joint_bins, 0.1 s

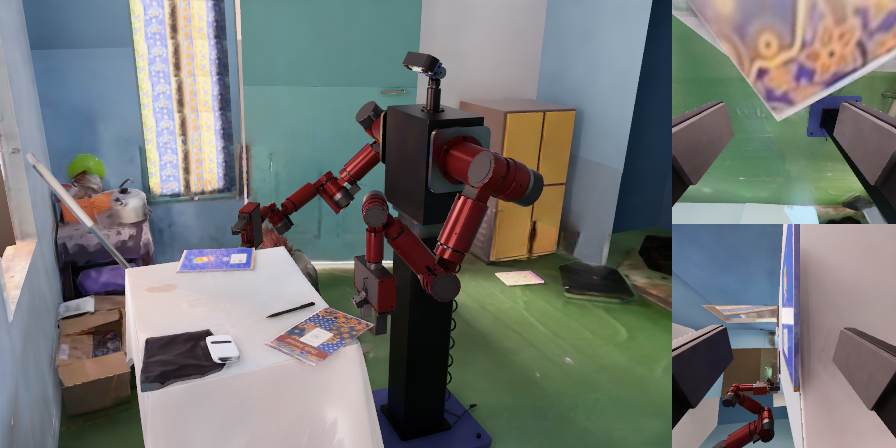R joints 134 -77 33 39 -20 37 -32, 584 -200 22, 57 81 -9, -5 -7 -100, 78. L joints -114 -89 106 -116 -12 139 -24, 376 437 16, 0 0 -100, 1 -100 0, 78. Camera 901 1617 740, -32 -88 -34, -94 34 0

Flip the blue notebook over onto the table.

128 123 131 121 131 133 121 234 128 128 128 128 128 128 128 254
